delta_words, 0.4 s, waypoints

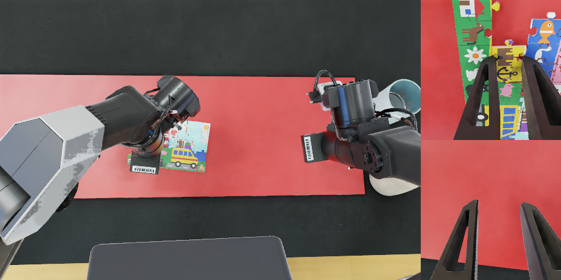R 265 769 154, -4 97 25, 98 -1 19, 30. L -47 830 143, 1 100 1, 9 -1 100, 18. Camera 852, 8 98 19, 100 -8 0

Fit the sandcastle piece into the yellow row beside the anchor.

R right 0 tipaway 0 close 1 L right 0 tipaway 0 open 15
